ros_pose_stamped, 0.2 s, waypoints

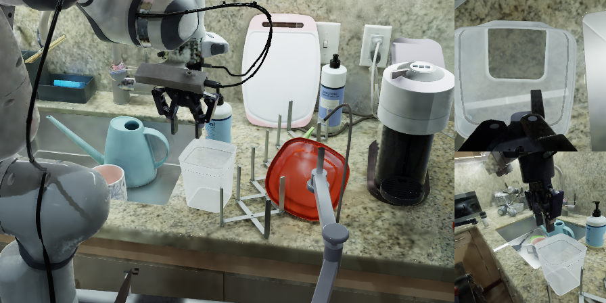R 434 -166 333, 0 0 -100, 24 97 0, 50. Camera -642 -347 965, 84 8 -53, 9 -100 0
pose: {position: {x: 0.4336, y: -0.1659, z: 0.3328}, orientation: {x: -0.121, y: -0.993, z: 0.002, w: 0.002}}
gripper: {position: 0.0504}

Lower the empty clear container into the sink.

pose: {position: {x: 0.4459, y: -0.1663, z: 0.3280}, orientation: {x: -0.137, y: -0.991, z: 0.002, w: 0.002}}
gripper: {position: 0.0501}
